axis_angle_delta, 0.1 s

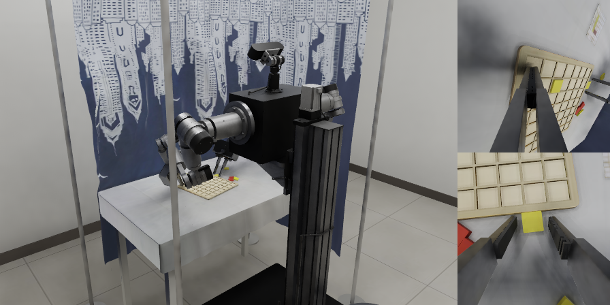R 523 -144 17, -2 50 -87, 100 5 0, 38. L 516 89 24, 23 -49 -84, 34 -77 54, 0. Camera -1030 1086 856, 72 -61 -34, -64 -76 0

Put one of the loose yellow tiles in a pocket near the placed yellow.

right position: 0.0 0.0 0.0; gripper: 3.6
